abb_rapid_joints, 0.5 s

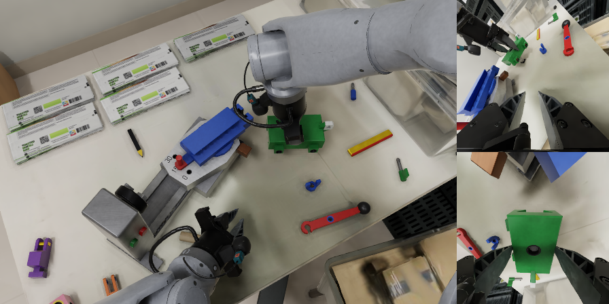R joints 16 -58 -59 -76 58 45 45, 435 -309 73, -11 -23 -97, 90 -43 0, 68. L joints 38 -52 15 -114 -17 27 15, 321 -101 59, 47 -70 -54, -80 -8 -60, 22. Camera 117 23 809, 41 -21 -89, -47 -89 0
T_ROB_R: MoveAbsJ [16.5,-57.9,-59.0,-76.3,58.5,45.3,44.8], vmax, fine, tool0;
T_ROB_R: g_MoveTo 68.1;
T_ROB_L: MoveAbsJ [37.7,-51.6,15.3,-113.8,-17.5,27.2,15.1], vmax, fine, tool0;
T_ROB_L: g_MoveTo 22.3;

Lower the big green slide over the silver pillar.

T_ROB_R: MoveAbsJ [12.0,-58.8,-58.3,-73.2,59.0,44.1,42.4], vmax, fine, tool0;
T_ROB_R: g_MoveTo 28.0;
T_ROB_L: g_MoveTo 23.1;
